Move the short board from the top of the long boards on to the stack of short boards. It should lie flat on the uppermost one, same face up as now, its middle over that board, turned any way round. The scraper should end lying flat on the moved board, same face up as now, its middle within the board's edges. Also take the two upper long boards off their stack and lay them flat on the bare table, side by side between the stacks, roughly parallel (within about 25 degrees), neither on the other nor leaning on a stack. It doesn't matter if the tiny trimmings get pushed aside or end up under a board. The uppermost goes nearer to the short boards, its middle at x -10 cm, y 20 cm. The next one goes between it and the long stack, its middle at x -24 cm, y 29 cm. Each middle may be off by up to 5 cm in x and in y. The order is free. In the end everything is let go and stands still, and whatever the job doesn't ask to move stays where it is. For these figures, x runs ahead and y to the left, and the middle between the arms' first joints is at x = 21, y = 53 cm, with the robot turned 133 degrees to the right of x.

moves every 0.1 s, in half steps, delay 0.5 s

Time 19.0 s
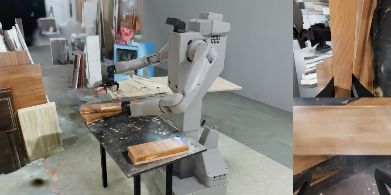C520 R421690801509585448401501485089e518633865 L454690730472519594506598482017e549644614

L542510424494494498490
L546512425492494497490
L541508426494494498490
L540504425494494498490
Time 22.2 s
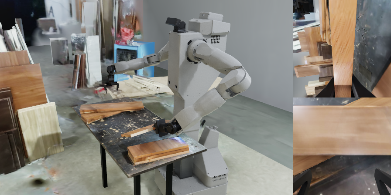C520 R421690801509585448401501485089e518633865 L509689627447539575523592468017e622599581

L527546465495496496490
L520554480
L512548491
L507540498
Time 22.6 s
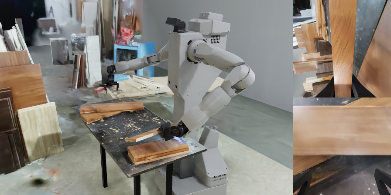C520 R421690801509585448401501485089e518633865 L516689614445542572525591466017e626594581

L508530496493500495514
L509526493486500491510
L509526493478500484523
L512532490470500477514
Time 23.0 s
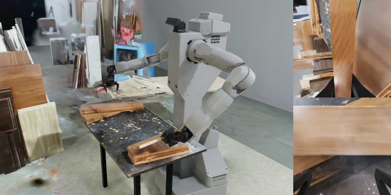C520 R421690801509585448401501485089e518633865 L520697608444544570527590465017e626595582

L519530481470500477517
L524528479473500480510
L533524467478500484508
L538518458485500488500
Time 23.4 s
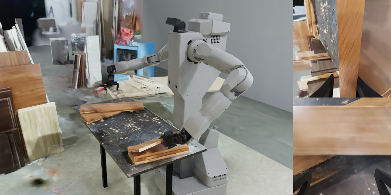C520 R421690801509585448401501485089e518633865 L519701610445548568529588461029e624598582

L541504451488500492500
L543494450492500493500
L538474452491500495500
L537466456490500492500
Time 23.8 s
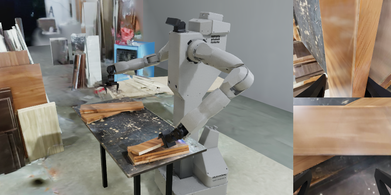C520 R421690801509585448401501485089e518633865 L519705609452564560539577449049e625596581

L536470466492500493500
L534480470492500493500
L532498475492500493500
L528510480493500491500
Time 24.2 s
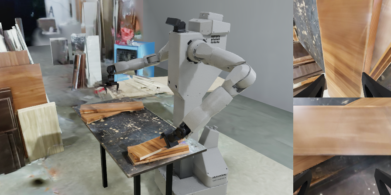C520 R421690801509585448401501485089e518633865 L522702605453566559540575448051e628592582

L526518482493500491500
L525520483492500493500
L525520483492500493500
L525520483492500493500
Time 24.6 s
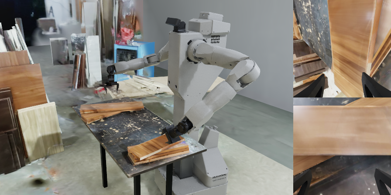C520 R421690801509585448401501485089e518633865 L524693601452566558539575447051e632587582

L525522483492500493500
L518516485494500494500
L511510493
L508506496
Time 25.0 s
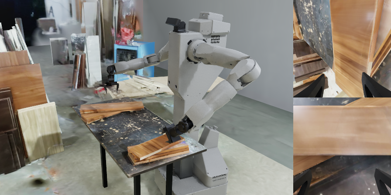C520 R421690801509585448401501485089e518633865 L524692601453566559539575447051e632586582

L505504498
L503502497
hold
hold
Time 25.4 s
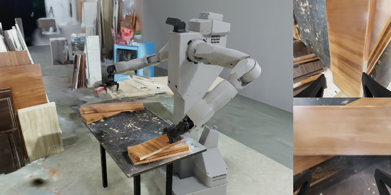C520 R421690801509585448401501485089e518633865 L525693600454568557541573445051e633586582

hold
L495502502499496497500
L489502507499492496500
L473498516500484494500
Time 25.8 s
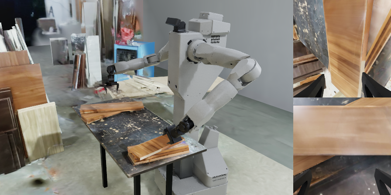C520 R421690801509585448401501485089e518633865 L526693599454569556541573445051e633586582

L459496526501478490500
L448496532501472485500
L436494537501470485500
L429492543501470485500
L434494542502470484500
L434494542501468485505
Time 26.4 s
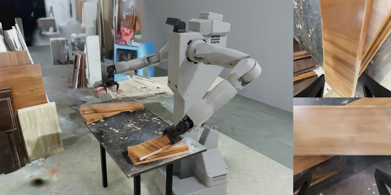C520 R421690801509585448401501485089e518633865 L525695599454573551551569448051e632586582

L434494542501468485505
L436496543502470484505
L434496542502470484500
L432494542501468485500
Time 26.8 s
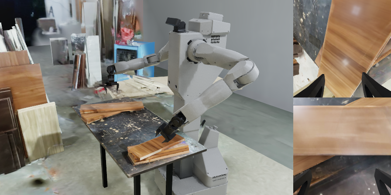C520 R421690801509585448401501485089e518633865 L515695603454580539570560461051e629589582

L433494544501468485500
L433496544500470483500
L433496544502470484500
L431494545502468484500e428564510
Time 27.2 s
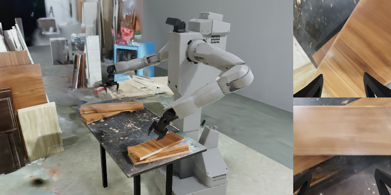C520 R421690801509585448401501485089e518633865 L505696609457586527585549480056e622595580

L433496540500468483500e427564514
L438504544502468484505
L450516552504470478505
L439506546502468482500
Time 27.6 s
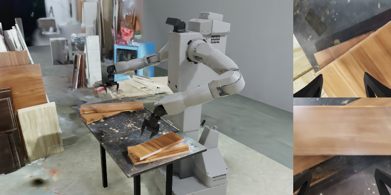C520 R421690801509585448401501485089e518633865 L494696614464592517593537500057e611603580

L430500541499468485500
L429502543499468485500
L433506544500468483500
L434508542502468484500
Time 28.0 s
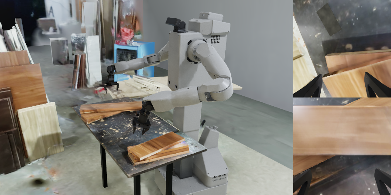C520 R421690801509585448401501485089e518633865 L483695620473596508594524523059e596614583

L441512540501474485500
L457508531501482490500
L468510525501486492500e492640595
L476514519498486493500e502662613
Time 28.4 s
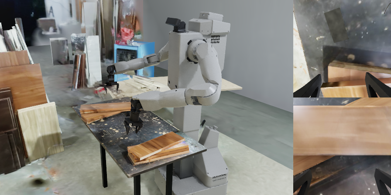C520 R421690801509585448401501485089e518633865 L472697625485599502588512545061e580622587

L486532521500482489500e501662621
L496544524500482487500e500642613
L503550529504484489500e499616597
L506550525504486489500e500586577
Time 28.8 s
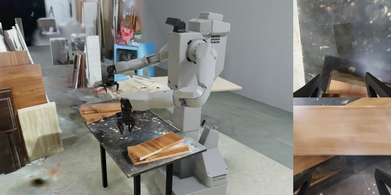C520 R421690801509585448401501485089e518633865 L462698631494600501581504558061e567628594

L505544521505490493500e498556552
L501534522504496495500
L498518516
L494506504
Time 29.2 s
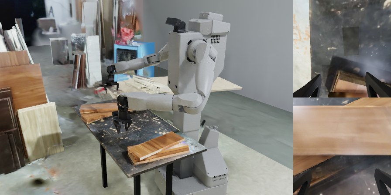C520 R421690801509585448401501485089e518633865 L458698630495600498578505562061e566641603

L493500502
L494498504
L495498507
L496498505
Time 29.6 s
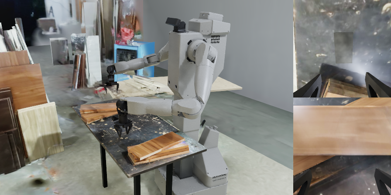C520 R421690801509585448401501485089e518633865 L460706634501600500575500566061e566651612

L495498507
L496498505
hold
hold
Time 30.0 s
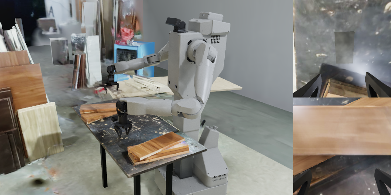C520 R421690801509585448401501485089e518633865 L460706633501600500575499566061e565651613

hold
hold
L500510500
L502518501
L503540503
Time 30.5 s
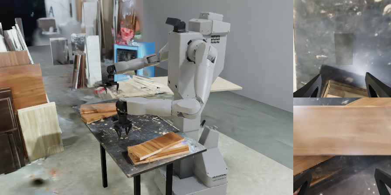C520 R421690801509585448401501485089e518633865 L459706634501600500575499566061e565652613

L506562506
L509572510
L510570512
L507556509
L504546506
L502532501e506524530
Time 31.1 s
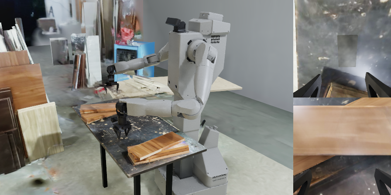C520 R421690801509585448401501485089e518633865 L458709633499600499575501566061e565653615

L500524500e504524529
L502520505
L509522510
L507516505501502498494
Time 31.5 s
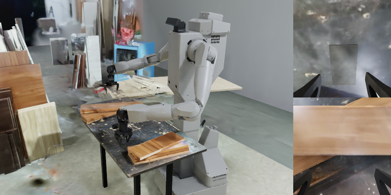C520 R421690801509585448401501485089e518633865 L460722634500600500575500566061e566658620

L502510501500502500494
L502506501498500499487e504514518
L502504501500500500491e503516522
L504508508501500498487
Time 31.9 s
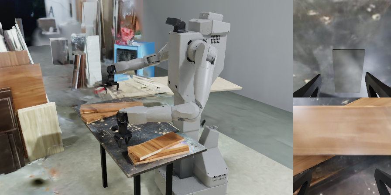C520 R421690801509585448401501485089e518633865 L459725634499600500575500567061e566661624

L504506506501500498493
L503500503500500500491
L503498499500500500491
L505492498500500500491
